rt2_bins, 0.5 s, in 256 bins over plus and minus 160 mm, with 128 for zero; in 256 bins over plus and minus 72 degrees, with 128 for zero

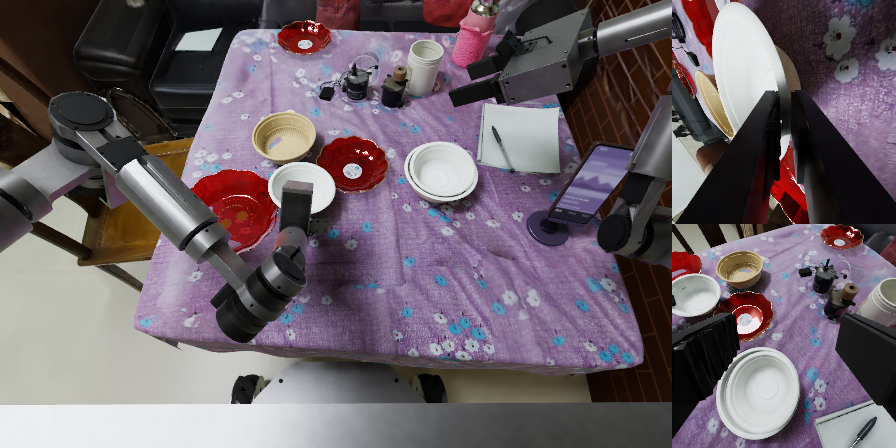R 655 -229 221, 39 64 -66, 85 -53 -2, 72. L 490 76 61, 68 6 -73, -73 13 -67, 7. Base. Head 0 62. Camera 174 2 602, 47 0 -88, 0 -100 -1

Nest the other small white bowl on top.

0 128 128 128 128 128 128 1 130 126 186 127 127 128 255 128 128 128 128 128
